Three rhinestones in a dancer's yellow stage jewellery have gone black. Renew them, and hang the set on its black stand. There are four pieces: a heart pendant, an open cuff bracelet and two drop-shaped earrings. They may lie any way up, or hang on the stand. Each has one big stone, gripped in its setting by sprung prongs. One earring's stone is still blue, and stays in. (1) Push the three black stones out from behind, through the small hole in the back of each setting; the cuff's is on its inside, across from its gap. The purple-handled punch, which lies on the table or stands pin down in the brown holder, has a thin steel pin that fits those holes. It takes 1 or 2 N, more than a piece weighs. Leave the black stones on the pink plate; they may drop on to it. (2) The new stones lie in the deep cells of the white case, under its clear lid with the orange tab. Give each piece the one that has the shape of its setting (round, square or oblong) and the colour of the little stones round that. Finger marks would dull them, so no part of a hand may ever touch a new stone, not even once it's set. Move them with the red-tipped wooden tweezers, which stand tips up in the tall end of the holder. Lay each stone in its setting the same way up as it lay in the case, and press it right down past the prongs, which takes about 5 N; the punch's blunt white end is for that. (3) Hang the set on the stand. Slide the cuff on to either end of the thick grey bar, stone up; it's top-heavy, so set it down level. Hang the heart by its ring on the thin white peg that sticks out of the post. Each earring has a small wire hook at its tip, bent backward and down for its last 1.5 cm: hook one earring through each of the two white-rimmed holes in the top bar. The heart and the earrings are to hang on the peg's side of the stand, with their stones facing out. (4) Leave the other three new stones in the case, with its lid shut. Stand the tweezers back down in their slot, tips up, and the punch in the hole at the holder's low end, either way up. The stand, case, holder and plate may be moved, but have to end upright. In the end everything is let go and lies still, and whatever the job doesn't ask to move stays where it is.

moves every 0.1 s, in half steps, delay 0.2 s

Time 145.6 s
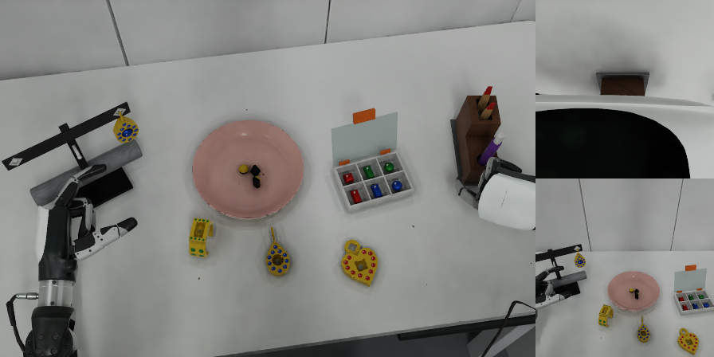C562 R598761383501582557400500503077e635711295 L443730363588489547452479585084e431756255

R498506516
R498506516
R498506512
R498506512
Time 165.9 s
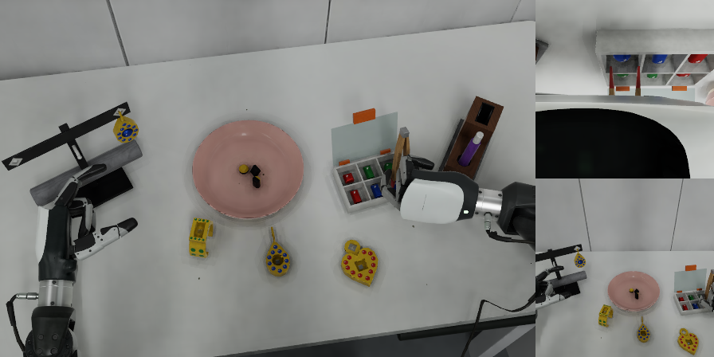C562 R560759387480567572403500474026e623720308 L443730363588489547452479585086e431756255

hold
hold
hold
hold
hold
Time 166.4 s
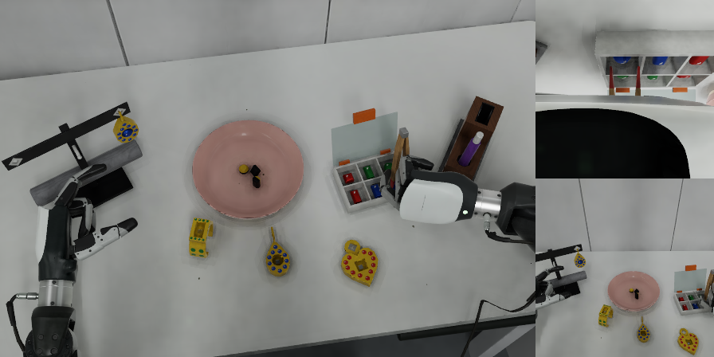C562 R560759388480567572403500474026e622720308 L443730363588489547452479585086e431756255

R501494506504500499500
R502490510508498499500
R502494510508498499500
R503500509
R499498506
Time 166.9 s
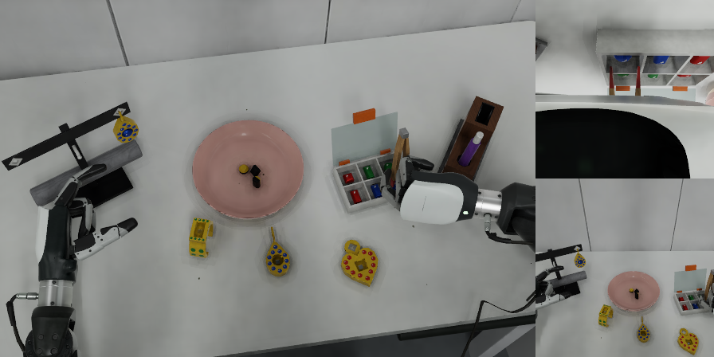C562 R560759388480564574404501473026e622720308 L443730363588489547452479585086e431756255

R497498504
R500496502
R500496502
R500496502
